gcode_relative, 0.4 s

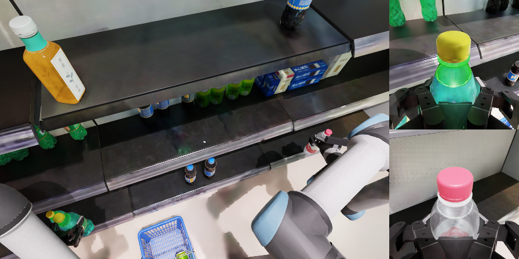R 451 -814 293, 74 -45 -50, -52 -86 1, 51. L 415 358 456, 79 -37 -50, -42 -91 0, 58. Camera 145 2 1279, 49 -18 -85, -34 -94 1

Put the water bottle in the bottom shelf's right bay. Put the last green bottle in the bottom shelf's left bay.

T1 G91 G1 X50.2 Y0.0 Z-62.9 A0.1 B0.1 C-1.8 S11.3
T2 G91 G1 X15.5 Y32.5 Z-85.5 A0.0 B-0.3 C11.6 S18.8
